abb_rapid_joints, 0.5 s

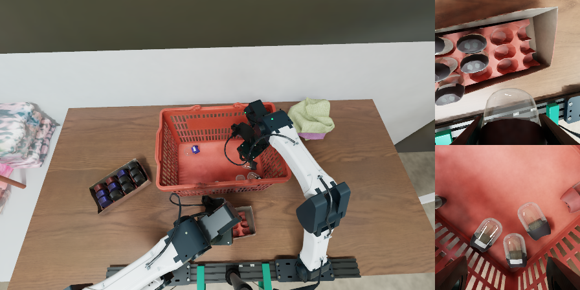R joints 22 118 115 -78 -9 -20, 391 -68 179, 8 20 -98, 67 -73 -9, 59. L joints -60 65 60 -63 3 -57, 122 36 184, 14 -33 -93, -6 -94 32, 40. Camera 46 59 916, 46 -2 -89, -3 -100 0
T_ROB_R: MoveAbsJ [22.0,118.0,115.3,-78.0,-8.9,-19.8], vmax, fine, tool0;
T_ROB_R: g_MoveTo 58.9;
T_ROB_L: MoveAbsJ [-59.6,65.1,59.8,-63.5,3.0,-57.3], vmax, fine, tool0;
T_ROB_L: g_MoveTo 40.5;

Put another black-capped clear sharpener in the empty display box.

T_ROB_R: MoveAbsJ [22.5,126.2,107.3,-67.1,0.4,-54.9], vmax, fine, tool0;
T_ROB_R: g_MoveTo 60.1;
T_ROB_L: MoveAbsJ [-61.3,66.3,51.4,-58.1,1.2,-66.7], vmax, fine, tool0;
T_ROB_L: g_MoveTo 34.5;
